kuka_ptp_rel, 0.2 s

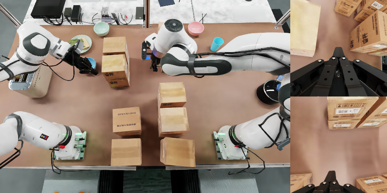R joints 24 9 29 -115 -2 136 -36, 384 -16 267, 10 21 -97, 100 -2 9, 0. L joints -24 -27 12 -150 -40 113 81, 325 307 308, -21 -64 -74, -92 -12 36, 1. Camera -96 15 1025, 36 1 -93, 0 -100 -1

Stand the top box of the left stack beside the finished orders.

R: PTP_REL {A1 4.43, A2 9.16, A3 -1.93, A4 10.62, A5 -3.78, A6 -2.58, A7 2.96}
L: PTP_REL {A1 0.45, A2 8.97, A3 3.06, A4 3.53, A5 -1.61, A6 0.44, A7 6.40}
L: GRIP(0.0)
